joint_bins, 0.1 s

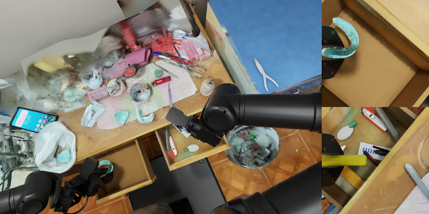R joints 98 -95 -69 -140 -112 58 -43, 193 -286 -3, 1 1 -100, 63 -77 0, 22. L joints 79 121 33 -142 104 32 46, 168 178 -52, 7 -8 -99, -77 -64 0, 22. Camera 178 -237 769, 22 9 -97, -36 -92 -16

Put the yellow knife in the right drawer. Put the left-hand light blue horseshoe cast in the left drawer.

129 127 129 129 131 126 129 0 130 129 128 129 127 127 128 0
